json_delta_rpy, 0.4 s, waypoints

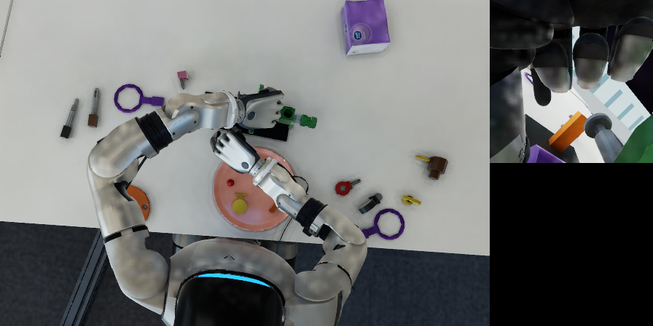R 289 49 44, 67 18 -72, -17 -91 -39, 37, tips -14 -72 126, -14 -122 125, -1 -82 78, 13 -84 74, 29 -88 66. L 345 -11 137, 28 7 -96, 0 -100 -7, 13, tips 22 77 131, 19 103 129, 20 80 83, 32 82 74, 44 86 63. Camera 132 -11 899, 12 2 -99, 13 -99 0

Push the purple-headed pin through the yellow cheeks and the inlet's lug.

{"right": {"position": {"x": -10.2, "y": -1.7, "z": -0.3}, "rotation": {"roll": -0.1, "pitch": 0.2, "yaw": 0.1}, "grip": 0.47, "thumb": {"thumb_x": 0.2, "thumb_y": -0.5, "thumb_z": -0.1}, "index": {"index_x": 0.1, "index_y": 0.4, "index_z": 0.0}, "ring": {"ring_x": 0.0, "ring_y": 0.0, "ring_z": -0.1}}, "left": {"position": {"x": 0.6, "y": 1.6, "z": -0.6}, "rotation": {"roll": 0.3, "pitch": -0.1, "yaw": 0.2}, "grip": 0.20}}
